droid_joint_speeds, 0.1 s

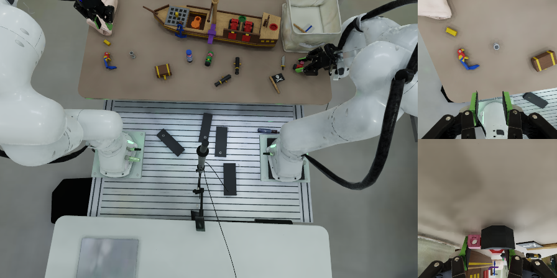R joints 11 -8 -40 -152 47 126 45, 391 -458 16, 19 63 -76, -96 28 0, 51. L joints 1 -30 -4 -133 -2 101 8, 388 380 252, 0 0 -100, -17 -99 0, 38. Camera -240 -26 1003, 25 0 -97, 3 -100 1

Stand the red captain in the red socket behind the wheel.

[0.00, 0.00, 0.00, 0.00, 0.00, 0.00, 0.00, 0.87, 0.00, 0.00, 0.00, 0.00, 0.00, 0.00, 0.00, 0.56]
